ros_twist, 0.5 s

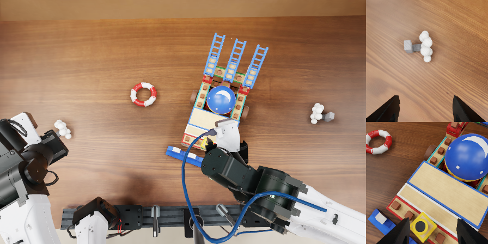R 202 -66 175, 71 19 -68, 26 -97 -1, 43. L 195 377 191, 48 30 -82, 53 -85 0, 45. Camera 61 29 780, 30 -1 -95, -2 -100 0

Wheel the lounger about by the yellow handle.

right_twist: {linear: {x: -0.026, y: -0.002, z: -0.024}, angular: {x: -0.01, y: 0.03, z: 0.10}}
right_gripper: {position: 0.043}
left_twist: {linear: {x: 0.000, y: 0.000, z: 0.000}, angular: {x: 0.00, y: 0.00, z: 0.00}}
left_gripper: {position: 0.046}
